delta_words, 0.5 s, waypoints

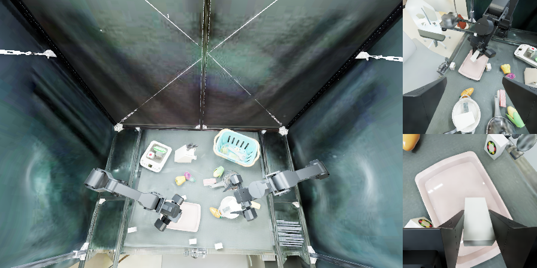R -120 1069 25, 37 89 -26, -56 -1 -83, 33. L 139 816 76, -74 63 -23, -31 0 95, 86. Camera 1127, 2 90 45, 100 -2 0

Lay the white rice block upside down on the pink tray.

R down 7 tipnear 12 cw 1 tipright 18 close 33 L right 0
